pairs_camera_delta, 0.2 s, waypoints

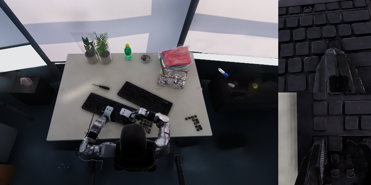R -93 192 1145, -50 23 83, 36 -82 45, 30. L -198 150 1168, 32 -30 90, 89 42 -18, 0. Camera 1129, 1 -46 -89

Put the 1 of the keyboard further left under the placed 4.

R: position x=+0 y=+1 z=+0 rotation rx=+0.1 ry=+0.4 rz=-0.1 grip=-30 | L: position x=-4 y=+27 z=+11 rotation rx=-5.5 ry=-1.2 rz=+0.1
